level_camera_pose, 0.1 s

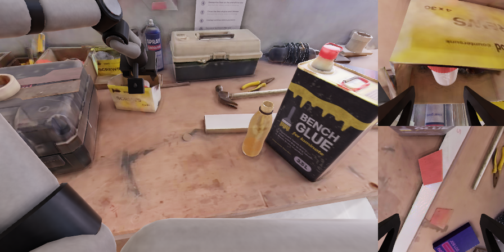R 449 118 407, -20 98 9, -48 -18 86, 89. L -151 335 557, -2 90 43, -100 0 -5, 55. Base. Camera 439, 0 71 70, 100 0 0
R612530352480598509452482586089 L462584389498590543400500495055 B500500500

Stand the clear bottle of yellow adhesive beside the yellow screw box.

R612530352481598509452482586089 L462577389495590544400497496056
